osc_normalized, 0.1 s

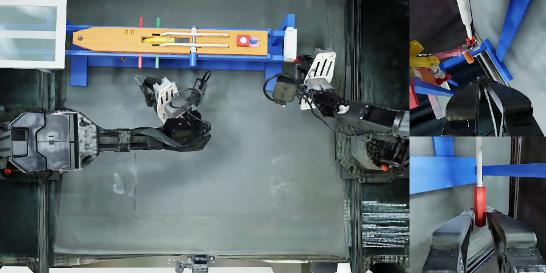R 216 -254 80, 69 22 -69, 71 -4 70, 13. L 166 148 94, 69 66 -28, -42 5 -91, 0. Camera 10 -13 839, 2 0 -100, 0 -100 0

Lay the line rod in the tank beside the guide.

[0.002, 0.014, 0.000, 0.000, 0.000, 0.000, 1.00, 0.000, 0.000, 0.000, 0.000, 0.000, 0.000, 1.00]
